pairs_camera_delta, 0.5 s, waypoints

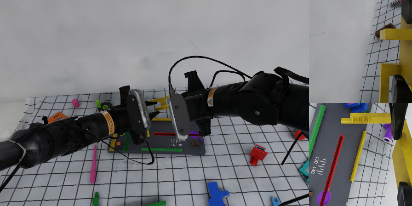R 66 5 486, -41 6 91, -24 -97 -5, 8. L -4 15 511, 72 -22 66, 25 97 4, 19. Camera 577, -4 -69 -72

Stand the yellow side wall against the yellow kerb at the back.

R: position x=+1 y=+2 z=+0 rotation rx=-0.4 ry=+0.3 rz=-0.2 grip=-8 | L: position x=-21 y=+10 z=-18 rotation rx=-0.5 ry=-0.1 rz=+0.2 grip=+1
